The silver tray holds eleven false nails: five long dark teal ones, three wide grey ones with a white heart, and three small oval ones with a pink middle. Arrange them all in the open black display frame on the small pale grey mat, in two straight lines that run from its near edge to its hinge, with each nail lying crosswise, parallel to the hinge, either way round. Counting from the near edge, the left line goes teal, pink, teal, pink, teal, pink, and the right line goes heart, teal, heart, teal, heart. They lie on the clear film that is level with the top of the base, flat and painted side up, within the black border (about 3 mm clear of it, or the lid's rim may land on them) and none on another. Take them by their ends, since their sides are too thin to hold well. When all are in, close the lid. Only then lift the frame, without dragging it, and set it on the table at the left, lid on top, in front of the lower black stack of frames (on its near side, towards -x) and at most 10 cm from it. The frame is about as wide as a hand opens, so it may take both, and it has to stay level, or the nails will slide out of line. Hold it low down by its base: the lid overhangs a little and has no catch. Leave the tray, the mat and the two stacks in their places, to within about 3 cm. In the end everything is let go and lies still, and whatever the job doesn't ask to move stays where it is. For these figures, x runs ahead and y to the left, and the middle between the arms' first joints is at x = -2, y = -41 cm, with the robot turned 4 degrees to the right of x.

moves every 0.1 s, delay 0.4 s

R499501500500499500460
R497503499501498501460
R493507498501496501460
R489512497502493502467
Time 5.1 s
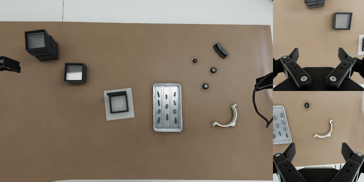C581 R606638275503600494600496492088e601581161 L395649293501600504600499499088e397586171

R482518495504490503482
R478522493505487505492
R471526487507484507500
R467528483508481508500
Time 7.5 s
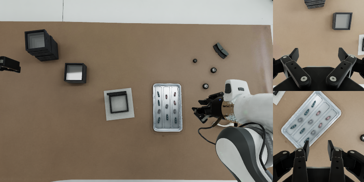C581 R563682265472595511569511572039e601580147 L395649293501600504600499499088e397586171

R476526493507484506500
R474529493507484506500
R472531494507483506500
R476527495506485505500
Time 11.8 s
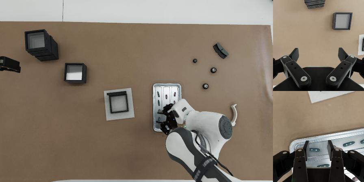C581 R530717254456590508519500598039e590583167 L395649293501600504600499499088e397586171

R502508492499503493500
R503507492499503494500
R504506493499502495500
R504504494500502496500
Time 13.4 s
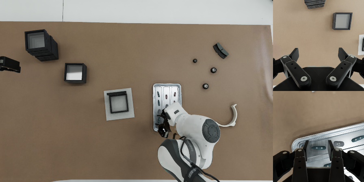C581 R531721251467594508525500597039e588584168 L395649293501600504600499499088e397586171

R499497499
R500497499
R500498499
R500499498
R500500498
R500500498
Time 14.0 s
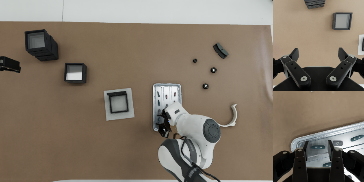C581 R531721252467594508525500597039e588584168 L395649293501600504600499499088e397586171

R500500498
hold
hold
hold
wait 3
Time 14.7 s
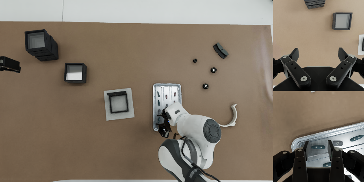C581 R531721251467594508525500597039e588584168 L395649293501600504600499499088e397586171

R500504501
R500507502
R500509503
R500511503
R500513504
R499513504
R499513505
R498513506
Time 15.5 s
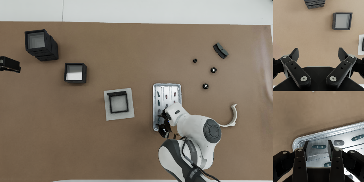C581 R531721251467594508525501597039e588584168 L395649293501600504600499499088e397586171

R498512507
R497512507
R497512508
R497511508
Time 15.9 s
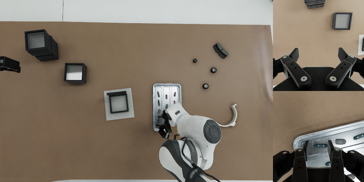C581 R531722250467594507525501597039e588584168 L395649293501600504600499499088e397586171

R498510508
R497507508
R497503507
R497501506
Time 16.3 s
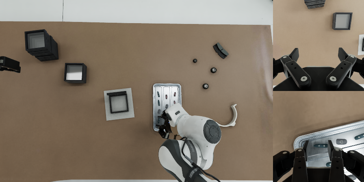C581 R531723250467594507525501597039e588584168 L395649293501600504600499499088e397586171

R498501504
R499501502
hold
hold
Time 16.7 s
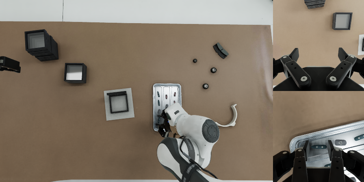C581 R531724251467594508525500597039e587585170 L395649293501600504600499499088e397586171

hold
hold
hold
hold
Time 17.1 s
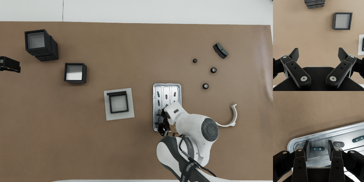C581 R531724252467594508525500597039e586585171 L395649293501600504600499499088e397586171

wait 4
R501502498
R501502498
R501503498
R501503498
R501503498
R501503498
R501503498
R501503498
R501503498
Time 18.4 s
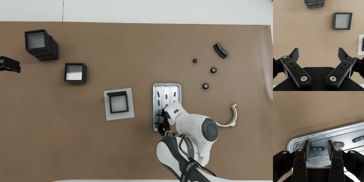C581 R531724252467594508525500597039e586585171 L395649293501600504600499499088e397586171

R501503498
R501503498
R501503498
R501503498
R501503498
R501503498
R501503498
R501503498
R501503498
R501500498
R502498497
R502499497
R502499497
R502499497
R502499497
R502499497
R502499497
R502499497
R502499497
R502499497
R502499497
R502499497
R502499497
R502499497
R502499497
R502499497
R502499497
R502499497
R502499497
R501498497
R501498497
R501499497
R501499497
R501499497
R501499497
R501499497
R501499497
R501499497
R501499497
R501499497
R501499497
R501499497
R501499497
R501499497
R501499497
R501499497
R501499497
R501499497500500500461
R501499497500500500461
R501499497500500500462
R502497495499500499472
R502497495499500499472
R502497495499500500472
R502497495
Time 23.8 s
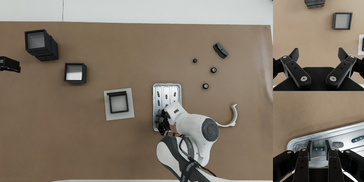C581 R531724252467594509525500597028e586585171 L395649293501600504600499499088e397586171

R502497495
R502497495
R502497495
R502497495
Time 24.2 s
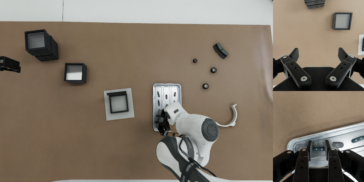C581 R531724252467594509525500597028e586585170 L395649293501600504600499499088e397586171

R502497495
R502497495
R502497495
R502497496
R502497497
R501497499
R501497502
R500497504
R499497505
R499497505
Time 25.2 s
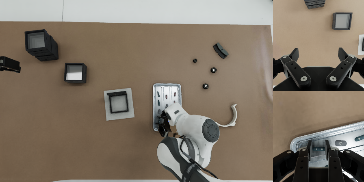C581 R531724250467594507525501597028e587585170 L395649293501600504600499499088e397586171

R498497505
R498497504
R498498504
R498498504
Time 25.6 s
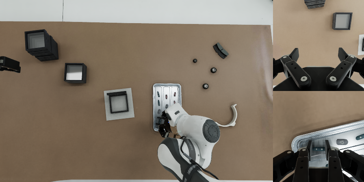C581 R532724250467594507525501597028e587585169 L395649293501600504600499499088e397586171

R498499503
R498500503
R499500503
R499501502
R499501502
hold
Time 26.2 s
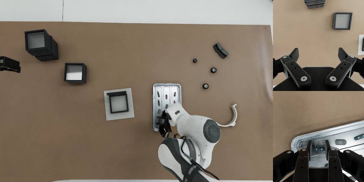C581 R531723251467594508525501597028e587584169 L395649293501600504600499499088e397586171

hold
R500502501
R500502501
R501500498
R502498496
R501490496500501499490
R499481496500502499490
R495475497500504500490
R491471498500506501490
R485473498500509500490
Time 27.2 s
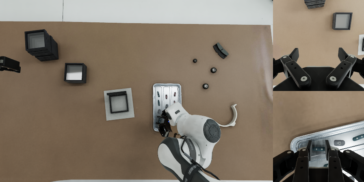C581 R531723251467594508525501597028e588584169 L395649293501600504600499499088e397586171

R480476498499511499490
R472482499498515497490
R468487500496517496490
R464493503495519494490
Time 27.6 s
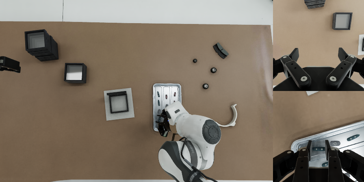C581 R530717253469594511532499595028e589583166 L395649293501600504600499499088e397586171

R463498506494520493490
R461503509493521493490
R459507512493521493490
R458510513494521495490
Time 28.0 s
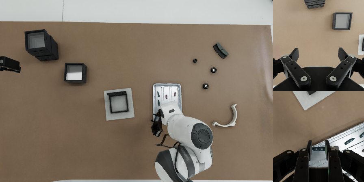C581 R522711254475596515548499588028e589583165 L395649293501600504600499499088e397586171

R457510514495521497490
R458510513498521499490
R459508512500521501490
R460507511504521503490
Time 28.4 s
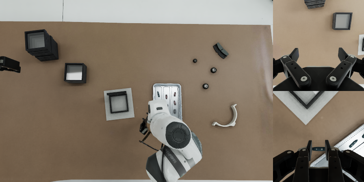C581 R513709256485598514567499574028e585585169 L395649293501600504600499499088e397586171

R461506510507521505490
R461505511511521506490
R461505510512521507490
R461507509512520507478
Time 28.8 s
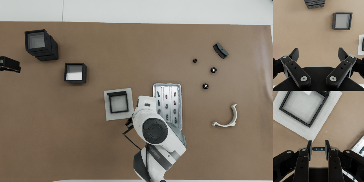C581 R502710260489598517582500557028e579588174 L395649293501600504600499499088e397586171

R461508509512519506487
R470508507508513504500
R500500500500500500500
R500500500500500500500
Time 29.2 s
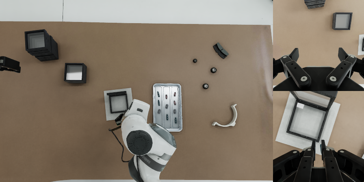C581 R492710262489594532593499535005e574590175 L395649293501600504600499499088e397586171

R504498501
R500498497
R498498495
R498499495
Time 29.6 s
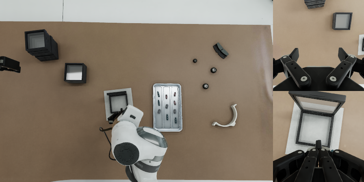C581 R488711264491592538596499526000e570592175 L395649293501600504600499499088e397586171

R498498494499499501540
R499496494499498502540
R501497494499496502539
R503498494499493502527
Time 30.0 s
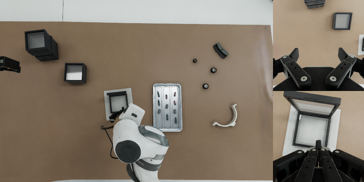C581 R489711264491592539597499526000e570592175 L395649293501600504600499499088e397586171

R508500494498490501515
R512501493497487501500
R515501493495484500500
R517501492494482499500
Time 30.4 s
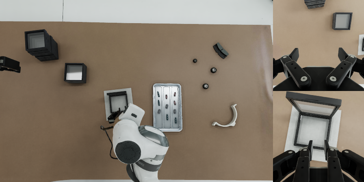C581 R488710264490592539596499527037e571591175 L395649293501600504600499499088e397586171

R519500492492480498500
R520500491490478497500
R522501490489477495500
R522501490489477493500
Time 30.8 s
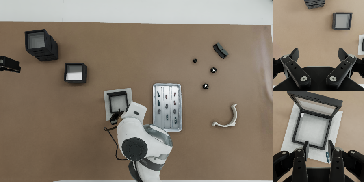C581 R491710264486593534592499540040e573591176 L395649293501600504600499499088e397586171

R520500490490477493500
R517500492491476494500
R516499493493476496500
R516500494495476498500
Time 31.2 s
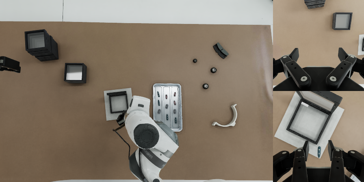C581 R497711263485596522581499559040e576590176 L395649293501600504600499499088e397586171

R516499493497476500500
R517499492499476503500
R520499489501476506500
R522499488503477509500
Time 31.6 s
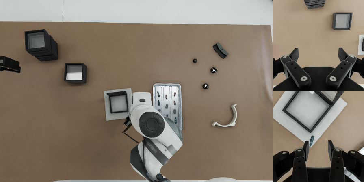C581 R503711262487598513565498576040e579589177 L395649293501600504600499499088e397586171

R524498488505477513500
R526498488505477514500
R527498488506477515500
R527498490506478515500
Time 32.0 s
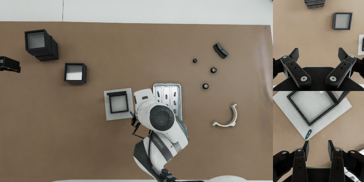C581 R506711262481598509545501589040e581588176 L395649293501600504600499499088e397586171

R525498491505479513500
R522499492504481511500
R515499492502486508500
R511500492501488507500
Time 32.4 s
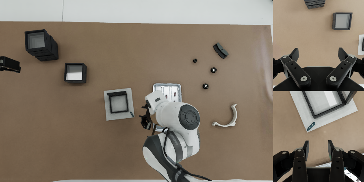C581 R513710260463593506523503597040e585586173 L395649293501600504600499499088e397586171

R509501491500489506500
R507500492500491505500
R507502493500492504500
R507503494500492504500
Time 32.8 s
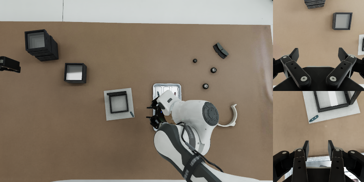C581 R518711260455589503507501600040e588585172 L395649293501600504600499499088e397586171

R505503495500494503500
R505505496500495503500
R504507497500496503500
R503507497500497503500
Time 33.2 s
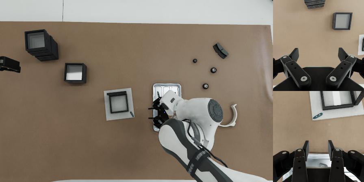C581 R520711259453588499499501600040e588585172 L395649293501600504600499499088e397586171

R503507498499498503500
R502506498
R501505499
R501505499
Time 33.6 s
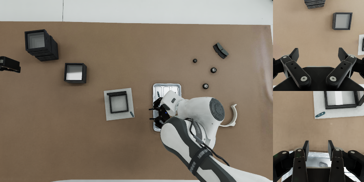C581 R521712258452588497495500600040e589585172 L395649293501600504600499499088e397586171

R501505499
R502505500
R501505500
R500503500
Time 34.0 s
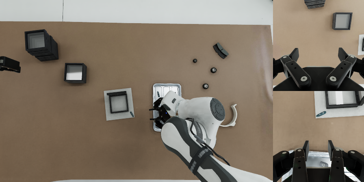C581 R521712258452588497494501600040e589585173 L395649293501600504600499499088e397586171

hold
hold
R499499501
R498498501
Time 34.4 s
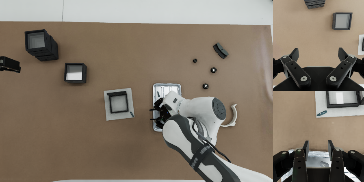C581 R522713257450587496494501600040e589585173 L395649293501600504600499499088e397586171

R499498501
R499498501
R499499501
R499499501
R499499501
R499499501
R494497503501500500460
R490496505501500500460
R479496504500500500461
R470497502500500499476
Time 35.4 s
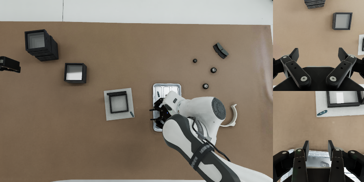C581 R522714258450587496494501600040e589586174 L395649293501600504600499499088e397586171

R461501500499501499492
R456505501
R455510503499502498500
R458514505500502497500
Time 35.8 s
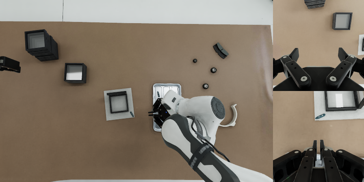C581 R518711258449586496492500600000e588586174 L395649293501600504600499499088e397586171

R470514506500502497500
R475516506500502497500
R480515506500502497500
R482514506501502497500
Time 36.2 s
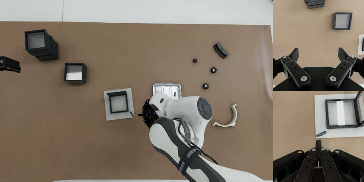C581 R505711257448585495492501600000e585587176 L395649293501600504600499499088e397586171

R483513506501501497500
R487510505501501497500
R490511504501501497500
R492511504501502497500
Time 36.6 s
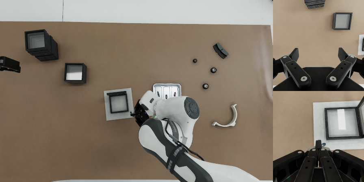C581 R498714257448585495493501600000e582590180 L395649293501600504600499499088e397586171

R493513504501502496500
R493514504501502497500
R492514504501502497500
R493512504501502497500
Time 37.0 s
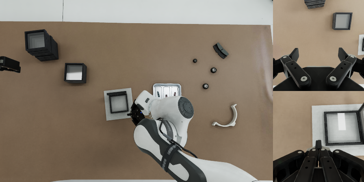C581 R495716258448585495492501600000e580591182 L395649293501600504600499499088e397586171

R495509504500501497500
R496506503
R497505503501501497500
R498504502501501497500
